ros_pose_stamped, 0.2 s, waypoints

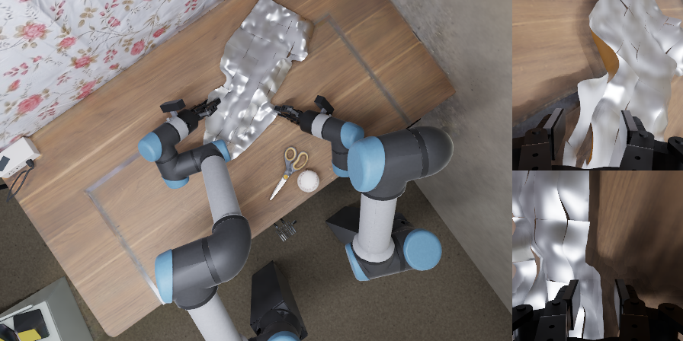R 590 -193 36, 74 36 -57, -51 -26 -82, 28. L 748 -19 63, 15 -82 -55, -46 -55 69, 42. Camera 412 47 1429, 5 -4 -100, -59 -81 0
right_pose: {position: {x: 0.5899, y: -0.1930, z: 0.0357}, orientation: {x: -0.753, y: 0.469, z: -0.247, w: 0.390}}
right_gripper: {position: 0.0276}
left_pose: {position: {x: 0.7479, y: -0.0192, z: 0.0632}, orientation: {x: 0.864, y: -0.177, z: 0.175, w: 0.438}}
left_gripper: {position: 0.0419}

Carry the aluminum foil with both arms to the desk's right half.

right_pose: {position: {x: 0.5789, y: -0.1980, z: 0.0369}, orientation: {x: -0.753, y: 0.469, z: -0.246, w: 0.390}}
right_gripper: {position: 0.0280}
left_pose: {position: {x: 0.7530, y: -0.0143, z: 0.0707}, orientation: {x: 0.864, y: -0.177, z: 0.176, w: 0.438}}
left_gripper: {position: 0.0420}
